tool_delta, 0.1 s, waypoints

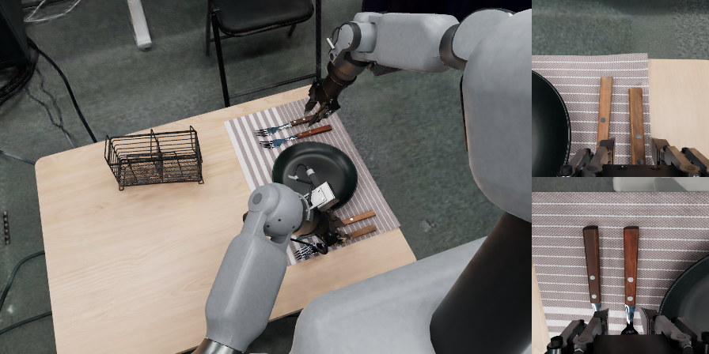R 102 969 792, -37 93 1, 32 14 -94, 30. L 177 1008 491, 57 79 23, 37 1 -93, 33. Camera 1036, -1 84 54, 100 1 0

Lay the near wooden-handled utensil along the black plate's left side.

R500500500500500500501 L500503515499499500467
